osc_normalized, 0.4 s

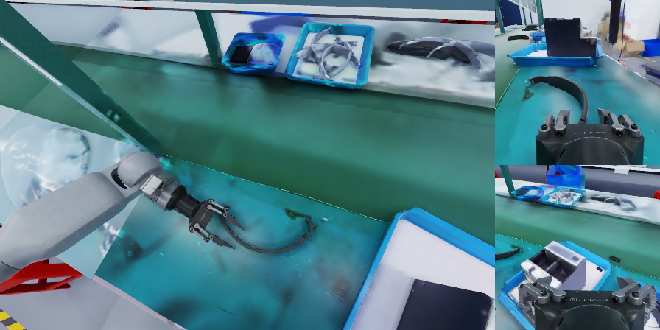R 295 -471 273, 75 29 -59, 35 -94 -1, 102. L 423 89 24, -20 -92 -33, -98 21 0, 47. Camera 434 -7 504, 35 26 -90, 34 -93 -14

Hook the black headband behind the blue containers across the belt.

[0.000, 0.000, 0.000, 0.000, 0.000, 0.000, -1.00, -0.001, -0.001, -0.013, 0.001, -0.003, -0.011, 1.00]
